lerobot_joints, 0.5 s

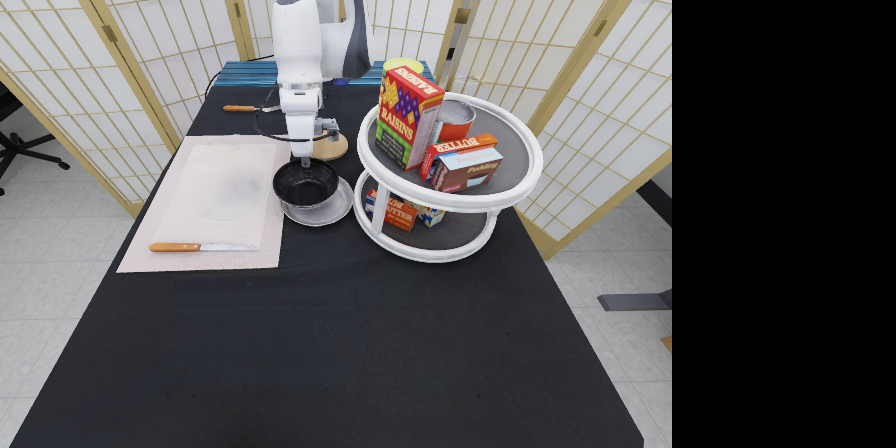R joints -5 30 6 -137 17 189 -66, 555 -19 67, 38 1 -93, 92 3 38, 3. Camera 1039 40 459, -61 1 -79, 2 100 0
{"j1.pos": -5.0, "j2.pos": 29.9, "j3.pos": 5.8, "j4.pos": -136.6, "j5.pos": 16.8, "j6.pos": 188.8, "j7.pos": -65.6, "grip.pos": 4}

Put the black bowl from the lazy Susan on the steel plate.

{"j1.pos": -3.7, "j2.pos": 31.6, "j3.pos": 5.5, "j4.pos": -135.7, "j5.pos": 16.9, "j6.pos": 189.6, "j7.pos": -64.6, "grip.pos": 0}
